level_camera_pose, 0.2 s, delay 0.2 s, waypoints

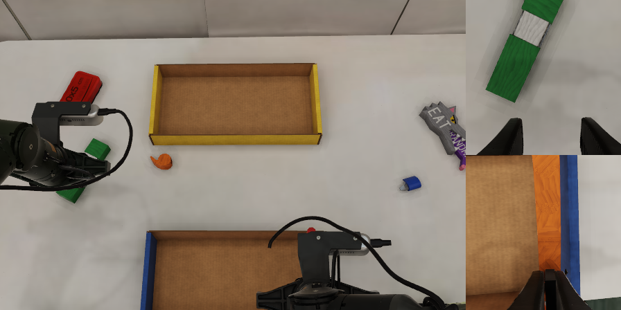R 108 742 96, 12 96 26, 99 -12 -1, 6. L -282 731 281, 0 98 18, 100 0 -1, 36. Camera 857, -2 92 40, 100 2 0
R527685274512596526599488499006 L430683320500598518600500499036

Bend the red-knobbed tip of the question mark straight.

R527688274512596526599488498000 L430682320499598518600501499037
